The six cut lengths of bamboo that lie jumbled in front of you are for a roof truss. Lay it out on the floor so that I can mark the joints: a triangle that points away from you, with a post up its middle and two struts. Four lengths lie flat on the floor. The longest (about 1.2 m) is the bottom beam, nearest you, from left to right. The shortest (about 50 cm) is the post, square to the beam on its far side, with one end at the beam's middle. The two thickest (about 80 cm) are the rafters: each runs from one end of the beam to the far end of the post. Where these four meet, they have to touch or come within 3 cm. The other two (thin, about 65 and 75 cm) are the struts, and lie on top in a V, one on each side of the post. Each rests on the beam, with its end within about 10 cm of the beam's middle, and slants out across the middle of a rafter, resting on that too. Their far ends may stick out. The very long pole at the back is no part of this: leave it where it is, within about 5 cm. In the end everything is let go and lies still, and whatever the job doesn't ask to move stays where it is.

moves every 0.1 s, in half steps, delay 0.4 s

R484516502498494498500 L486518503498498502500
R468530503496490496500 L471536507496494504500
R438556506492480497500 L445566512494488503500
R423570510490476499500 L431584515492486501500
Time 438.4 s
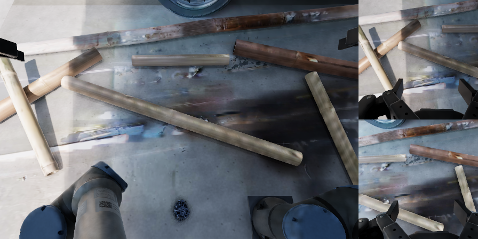C567 R598580326499587550600501499087 L401588324501590544600498502088

R403592512488468499500 L413606517492482499500
R395598513486466497500 L406614520490482499500
R389604512485464495500 L402620520490480497500
R389602512485466495500 L402620522490480497500
R391604512487466495500 L404620520490480497500
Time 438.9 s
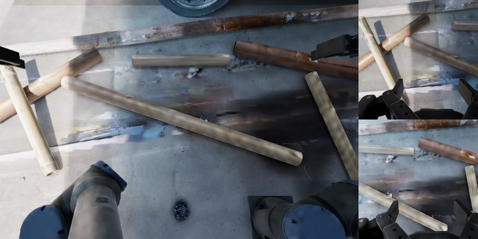C567 R584593328493590543599500514087 L388602327496592540599500510088

R391604512485464495500 L402620520490480497500
R391604512487464493500 L402622520490480497500
R391602512487464491500 L402622520490480497500
R391604512487466491500 L404622520490480497500
R393604511487464491500 L404620520490480497500
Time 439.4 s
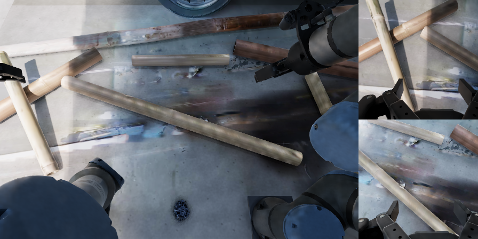C567 R559617331486594530591500541087 L366630332492595531597500526088

R391604512489464491500 L400618521492480497500
R391602512489464489500 L400618521491480495500
R391602512489466489500 L413602517491482495500
R391602514489466489500 L427588516494486497500
R391602512491464489500 L449562511496490498500
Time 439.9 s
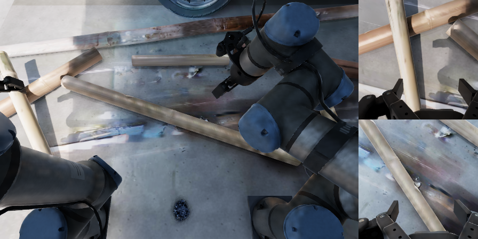C567 R534641333486598516576500566087 L343658337490597522591500541088

R391602514493464489500 L461548508498492498500
R399610511495468488500 L480522504
R407616512495470490500 L490508501
R423604510495474490500
R433586509495478492500
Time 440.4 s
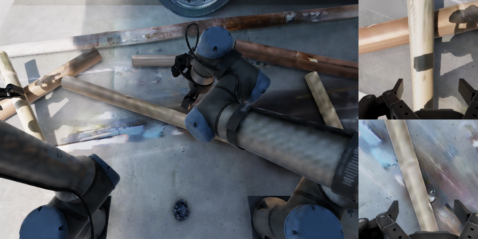C567 R509664336492600505554500584087 L328677340491598516586500550088

R448560507497484494500
R460544504498488496500
R478520502500494498500
R490508501
hold
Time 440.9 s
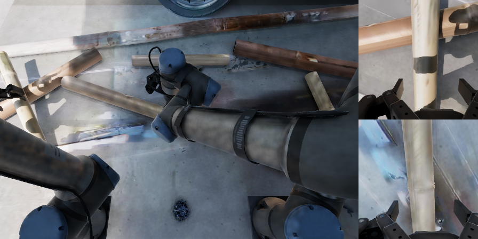C567 R491687338499600500537500593087 L327678341491598516586500551088

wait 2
R498518502 L494514499
R498536502 L488528497498502500500
R500562500 L490554497
R502574498 L496568498
R502572498 L502570500
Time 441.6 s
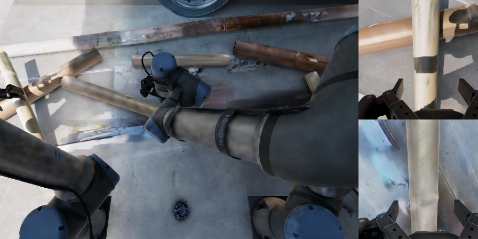C567 R489690339500600500535500594087 L327678341491598516586500551088

R502560498 L502560500
R502544498 L502544500
R502536498 L504536500
R500524500 L504524498
R502518500 L504520498
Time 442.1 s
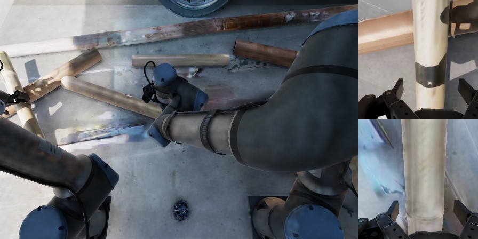C567 R488704339500600500535500594087 L325690340490598515586500551088

R502510500 L504512500
R500504500 L502508500
L502504500
L502504500
L502504500
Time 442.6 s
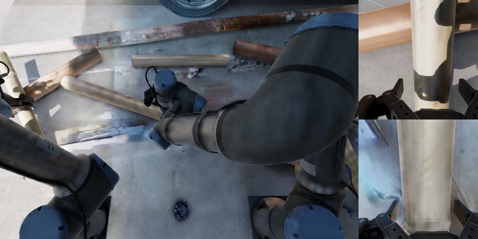C567 R488709339500600500534500594087 L325696340490598515586500551088

L502504500
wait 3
R500500500500500500460 L502500500500500500460
R500500500500500500460 L502500500500500500460
R500500500500500500460 L502500500500500500460
R500500500500500500460 L500498500500500500460
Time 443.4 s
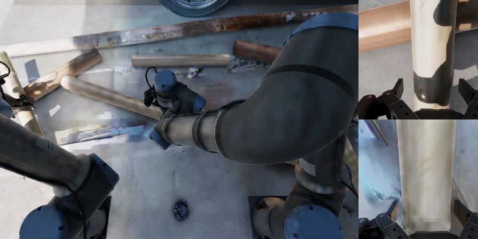C567 R488709339500600500534500594087 L325696340491598515586500551088

R500500500500500500460 L500498500500500500460
R500498500500500500460 L500498500500500500460
R500498500500500500460 L500498500500500500460
L500498500500500500460
R500490500 L500488500
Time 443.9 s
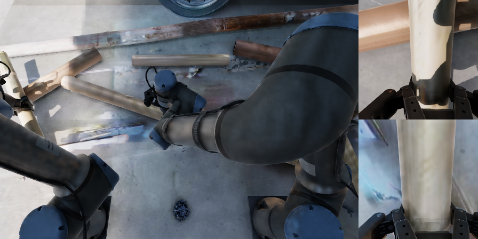C567 R488709339500600500534500594060 L325696340491598515586500551050

R500480500 L500480500
R498456500 L498458500
R496438502 L498444502
R496410502 L496416502
R494394505 L498400502
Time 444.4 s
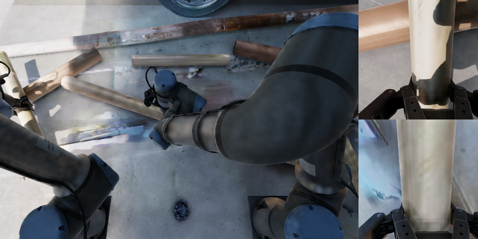C567 R489709338500600500535500594060 L326694340491598515586500551050

R494402505 L496408502
R494424505 L498430500
R496460502 L498466500
R494478503 L498484500
R496494502
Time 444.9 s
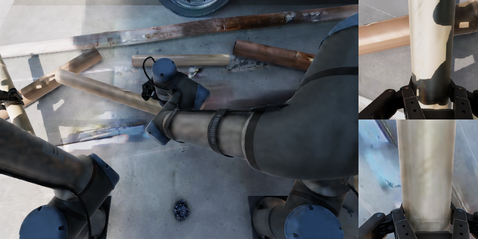C567 R489691338500600499534500594060 L326677340491598515586500551050

R496494502
R496494502
R496494502
R496496502
R498498502
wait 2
